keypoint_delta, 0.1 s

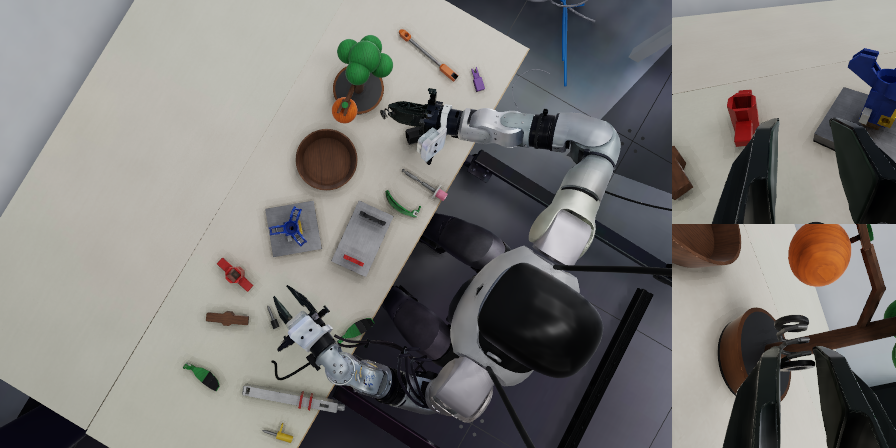R 118 985 257, -93 26 25, -11 -86 50, 19. L -97 977 -104, -62 25 75, 77 -2 64, 25. Camera 1083, 0 100 4, 100 0 0

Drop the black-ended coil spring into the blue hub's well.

R494495497495487496496507481 L500500500497500497504500503
